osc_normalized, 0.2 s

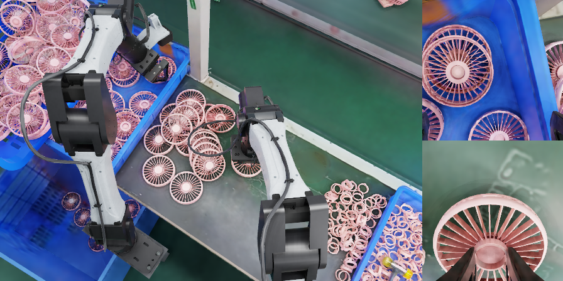R 343 53 48, 2 1 -100, 54 -84 0, 25. L 411 404 109, 30 -15 -94, -21 -97 9, 96. Camera 49 -15 868, 32 20 -93, 53 -85 0

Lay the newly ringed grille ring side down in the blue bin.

[-0.054, -0.072, 0.097, 0.297, -0.015, -0.211, 0.59, -0.186, -0.304, 0.096, -0.318, -0.139, 0.151, -0.93]
